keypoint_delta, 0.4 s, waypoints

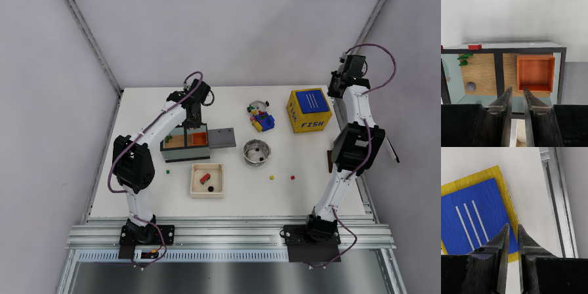R 460 774 723, 17 67 72, 97 0 -23, 9. L -131 801 576, -13 86 50, 99 9 10, 11. Camera 966, -2 86 51, 100 2 0

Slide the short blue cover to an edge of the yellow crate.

R505525523505506494496506496 L500500500496500500504500500
